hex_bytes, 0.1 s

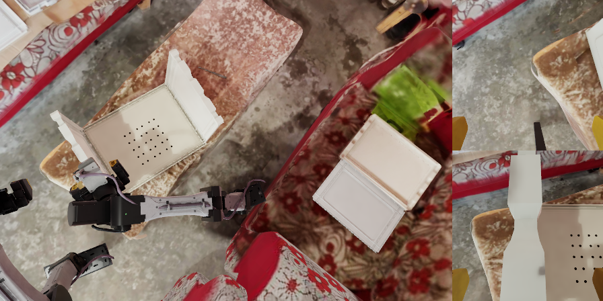R -187 976 86, -40 68 61, 82 -3 57, 94. L -412 937 35, -15 88 45, 94 -1 34, 94. Camera 1249, 19 97 17, 98 -20 0

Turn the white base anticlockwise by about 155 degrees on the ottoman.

7FC7E680980180A814000800800800800800800000
